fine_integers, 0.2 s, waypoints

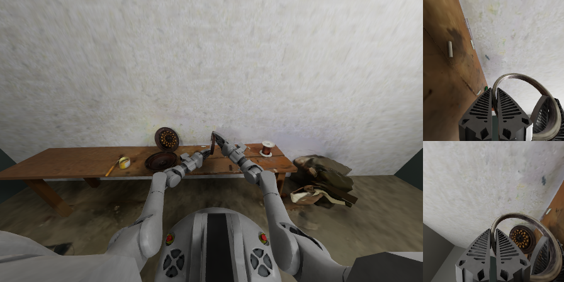R 560 2 240, 76 59 28, 25 12 -96, 14. L 579 34 96, 79 -62 -6, 0 -10 99, 13. Base. Camera -125 22 594, 86 0 -50, 0 -100 -1
55989,175,24044,-12161,5563,-8271,1374,57851,3435,9619,15436,6750,7521,1309,0,0,0

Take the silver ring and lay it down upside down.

55869,746,24703,-13007,5192,-8634,52,57876,2695,9820,14541,7004,7068,52,-50,0,-11
